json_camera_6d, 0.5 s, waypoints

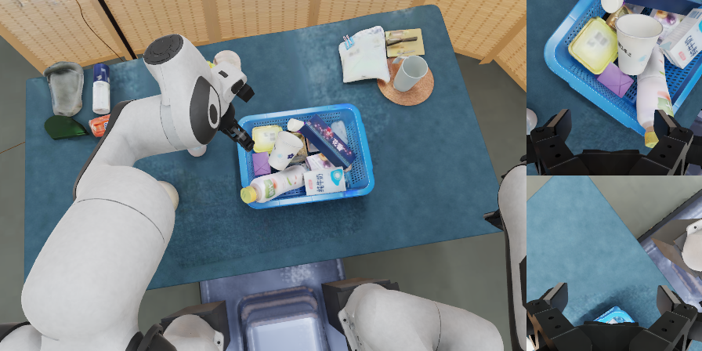R 450 42 687, 0 25 97, -52 83 -21, 85. L -62 -90 856, 29 33 90, 68 59 -43, 78. Camera 1044, 0 -26 -97
{"right": {"position": [0.450, 0.042, 0.687], "rotation": [0.855, 0.501, -0.133, -0.518, 0.829, -0.212], "gripper": 0.085}, "left": {"position": [-0.062, -0.090, 0.856], "rotation": [0.673, -0.738, 0.054, 0.682, 0.590, -0.433], "gripper": 0.078}}

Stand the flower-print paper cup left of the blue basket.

{"right": {"position": [0.450, 0.042, 0.687], "rotation": [0.855, 0.502, -0.133, -0.519, 0.828, -0.211], "gripper": 0.085}, "left": {"position": [0.025, -0.068, 0.896], "rotation": [0.572, -0.820, -0.012, 0.804, 0.564, -0.188], "gripper": 0.078}}
